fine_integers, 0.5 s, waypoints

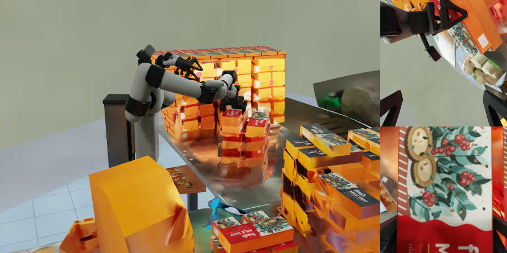R 449 249 341, 12 47 -88, 97 -24 0, 89. L 263 332 522, 85 -23 -47, -22 66 -72, 89. Base. Camera 301 -1806 1009, -4 94 -34, 100 4 0
44865,24913,34080,-21846,-17156,-5667,8919,26300,33202,52171,-7277,20174,-7327,8939,0,0,0

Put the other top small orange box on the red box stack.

44563,22906,39647,-21720,-17232,-5861,8984,26301,33203,52169,-7273,20184,-7311,8920,0,0,4
